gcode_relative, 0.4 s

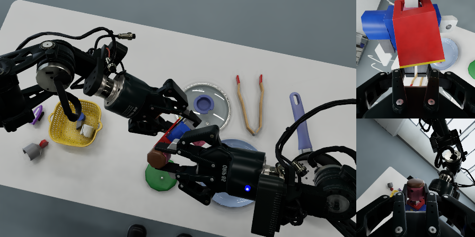R 293 15 437, 5 97 -23, 76 12 64, 32. L 383 -6 337, -6 -80 -60, -52 54 -66, 43. Camera 205 -28 992, 27 5 -96, 19 -98 0

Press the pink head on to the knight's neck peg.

T1 G91 G1 X-4.1 Y3.0 Z-5.5 A-2.2 B-1.8 C0.3 S0.0
T2 G91 G1 X0.2 Y-0.2 Z0.8 A1.8 B-3.2 C-3.4 S0.4
